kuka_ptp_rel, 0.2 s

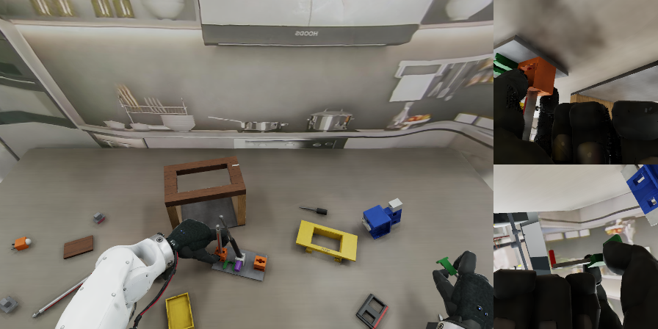R joints -116 -82 103 -96 -58 17 -37, 387 -433 131, 92 11 -38, -26 90 -35, 12, tips -13 -137 174, -15 -162 174, -15 -132 119, 0 -126 108, 13 -127 98. L joints 86 -80 -81 -78 82 -35 -8, 461 63 35, -16 -72 -68, 98 -20 -2, 21, tips -8 139 188, -8 170 182, -9 142 118, 2 139 106, 16 129 87. Camera 96 -6 694, 72 1 -69, 3 -100 1

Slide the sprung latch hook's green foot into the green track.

R: PTP_REL {A1 -2.05, A2 2.48, A3 -2.38, A4 -0.22, A5 -3.71, A6 -2.77, A7 -2.66}
R: GRIP(0.0)
L: PTP_REL {A1 -0.01, A2 -0.05, A3 0.04, A4 0.00, A5 0.03, A6 0.05, A7 -0.01}
L: GRIP(14.3)
